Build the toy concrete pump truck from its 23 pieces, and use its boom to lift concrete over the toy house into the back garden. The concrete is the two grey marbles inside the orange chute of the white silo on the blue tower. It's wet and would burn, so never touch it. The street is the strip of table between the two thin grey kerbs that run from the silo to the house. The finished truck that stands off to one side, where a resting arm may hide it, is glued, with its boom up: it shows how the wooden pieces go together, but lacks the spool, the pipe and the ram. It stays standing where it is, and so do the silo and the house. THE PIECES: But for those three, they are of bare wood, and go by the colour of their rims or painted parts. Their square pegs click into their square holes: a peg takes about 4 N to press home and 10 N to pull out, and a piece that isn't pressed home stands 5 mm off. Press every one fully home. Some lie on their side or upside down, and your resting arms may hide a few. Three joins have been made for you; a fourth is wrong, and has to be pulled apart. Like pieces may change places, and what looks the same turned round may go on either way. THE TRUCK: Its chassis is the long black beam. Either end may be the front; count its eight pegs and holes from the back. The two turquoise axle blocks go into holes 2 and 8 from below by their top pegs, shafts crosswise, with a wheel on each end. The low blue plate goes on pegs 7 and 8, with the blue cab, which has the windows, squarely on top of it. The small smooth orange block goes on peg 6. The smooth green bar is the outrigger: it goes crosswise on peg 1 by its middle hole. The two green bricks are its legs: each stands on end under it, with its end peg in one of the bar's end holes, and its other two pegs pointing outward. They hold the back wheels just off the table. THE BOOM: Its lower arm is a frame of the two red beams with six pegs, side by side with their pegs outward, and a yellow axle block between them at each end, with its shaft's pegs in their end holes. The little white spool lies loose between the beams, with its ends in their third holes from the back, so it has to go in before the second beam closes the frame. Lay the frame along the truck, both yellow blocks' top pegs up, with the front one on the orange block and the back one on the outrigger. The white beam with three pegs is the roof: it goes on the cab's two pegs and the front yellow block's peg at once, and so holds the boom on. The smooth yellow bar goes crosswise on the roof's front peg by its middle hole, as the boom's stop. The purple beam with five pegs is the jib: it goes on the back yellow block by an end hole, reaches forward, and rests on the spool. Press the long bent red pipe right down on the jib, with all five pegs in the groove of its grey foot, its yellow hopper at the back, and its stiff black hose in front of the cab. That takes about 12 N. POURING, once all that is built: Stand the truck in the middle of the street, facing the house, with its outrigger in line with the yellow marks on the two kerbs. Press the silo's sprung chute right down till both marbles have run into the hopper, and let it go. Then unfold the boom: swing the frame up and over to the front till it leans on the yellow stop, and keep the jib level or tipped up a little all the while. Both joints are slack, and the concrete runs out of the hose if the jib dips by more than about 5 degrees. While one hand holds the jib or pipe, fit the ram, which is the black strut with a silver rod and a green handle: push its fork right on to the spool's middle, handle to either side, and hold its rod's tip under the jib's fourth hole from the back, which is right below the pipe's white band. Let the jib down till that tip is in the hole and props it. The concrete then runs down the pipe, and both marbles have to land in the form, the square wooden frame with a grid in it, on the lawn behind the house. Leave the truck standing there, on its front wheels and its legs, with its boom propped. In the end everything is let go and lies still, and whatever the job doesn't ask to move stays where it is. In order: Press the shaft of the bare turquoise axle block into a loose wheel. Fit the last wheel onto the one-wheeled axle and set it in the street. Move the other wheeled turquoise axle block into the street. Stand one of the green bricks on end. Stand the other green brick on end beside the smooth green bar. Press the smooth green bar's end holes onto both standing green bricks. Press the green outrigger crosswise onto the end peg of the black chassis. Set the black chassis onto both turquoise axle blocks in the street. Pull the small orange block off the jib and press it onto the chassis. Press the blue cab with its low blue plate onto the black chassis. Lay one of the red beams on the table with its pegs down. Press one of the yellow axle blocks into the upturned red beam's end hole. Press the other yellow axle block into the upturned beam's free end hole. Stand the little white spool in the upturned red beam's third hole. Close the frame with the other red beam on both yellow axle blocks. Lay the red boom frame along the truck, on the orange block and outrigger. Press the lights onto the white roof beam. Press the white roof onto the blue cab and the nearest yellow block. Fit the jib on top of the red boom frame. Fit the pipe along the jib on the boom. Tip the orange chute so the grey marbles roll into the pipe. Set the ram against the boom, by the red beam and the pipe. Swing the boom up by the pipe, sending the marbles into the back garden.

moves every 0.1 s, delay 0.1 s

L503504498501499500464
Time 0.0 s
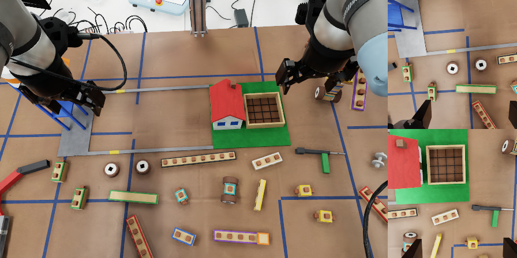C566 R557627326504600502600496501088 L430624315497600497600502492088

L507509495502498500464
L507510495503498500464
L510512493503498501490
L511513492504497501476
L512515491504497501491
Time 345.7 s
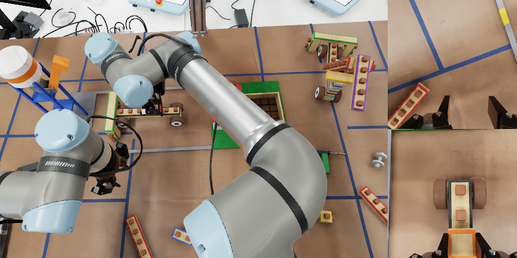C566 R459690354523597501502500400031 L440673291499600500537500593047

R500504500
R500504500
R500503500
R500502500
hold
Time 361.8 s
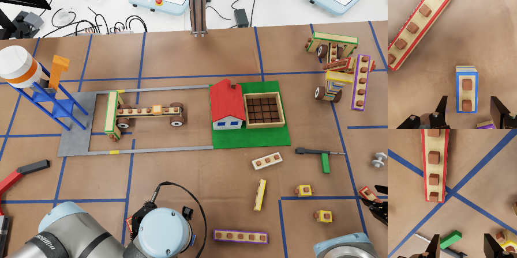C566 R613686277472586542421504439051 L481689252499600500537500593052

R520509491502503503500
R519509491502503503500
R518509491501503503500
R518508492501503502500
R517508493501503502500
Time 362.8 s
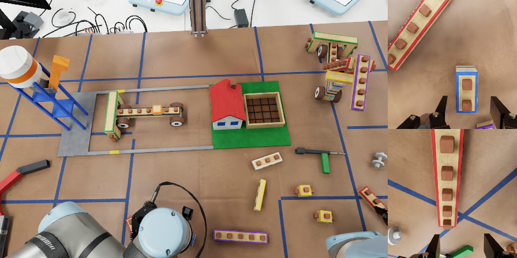C566 R623692272470584546417501444051 L481689252499600500537500593052

R510503496
R510503496501501501500
R509503497
R508503497501501501500
R507502498
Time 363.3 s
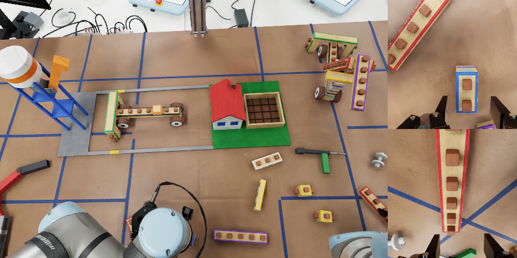C566 R626693271470583547417501445051 L481689252499600500537500593052

R506502498
R506501498
R505501498500501500500
R505501498
R505501498
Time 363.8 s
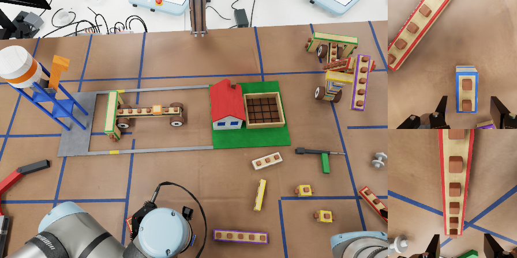C566 R628693270469583547416501445051 L481689252499600500537500593052

R505501498500501500500
R505501498
R505501498
R505501498500501501500
R505501498
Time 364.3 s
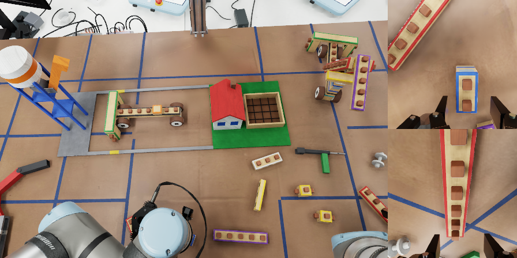C566 R629694270470582548416500446051 L481689252499600500537500593052

R505502498
R504502498
R504502498
R504501499
R503500499
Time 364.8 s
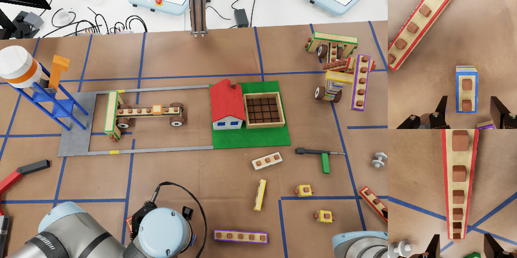C566 R630694269469582548416500446051 L481689252499600500537500593052

R502500500
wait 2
L500503500
L500505499
L500510499
L500514499
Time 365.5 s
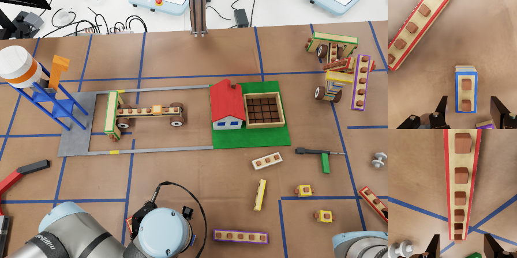C566 R630694269469582548416500446051 L482690252500600500537500593052

L500515499
L500515499
L500515499
L500514499
L500513499
